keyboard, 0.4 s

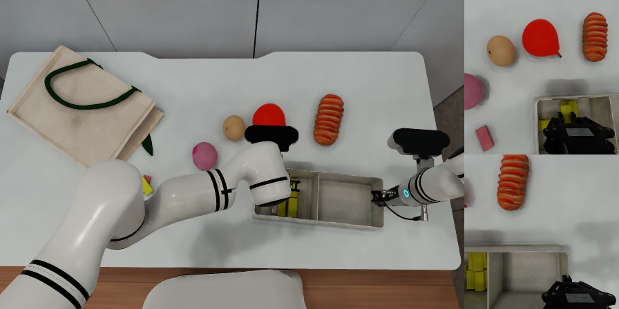R 336 777 122, 0 100 0, 99 0 -11, 2. L 106 789 166, 19 97 17, 98 -17 -13, 19. Camera 841, -1 96 30, 100 1 0

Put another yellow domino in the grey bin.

R> x2 L> d2 f10 w2 q1 x19
